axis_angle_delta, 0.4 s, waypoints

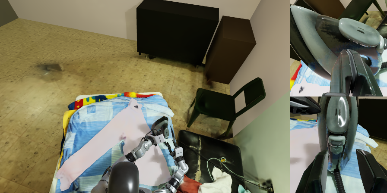R 331 -260 132, 95 31 -1, 31 -95 -1, 33. L 388 -193 176, 65 -69 -33, -70 -36 -61, 0. Camera -48 -45 1107, 63 -4 -78, -3 -100 3

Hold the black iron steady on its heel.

right position: 0.0 0.0 0.0; gripper: 3.3
left position: 0.4 -0.4 -0.1; rotation: -0.49 0.87 0.08 0.5
